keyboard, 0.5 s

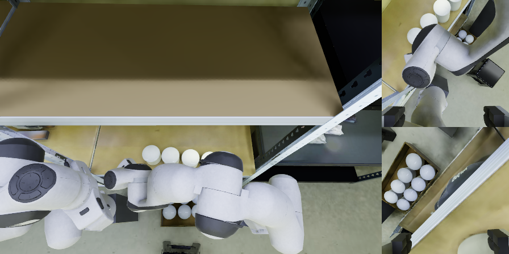R -218 1041 199, 28 92 26, -69 1 73, 77. L -271 650 61, 2 100 2, 58 0 -82, 78. Camera 1092, 1 91 41, 100 -1 0

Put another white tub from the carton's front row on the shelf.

R> d27 f29 s45 i1 l1
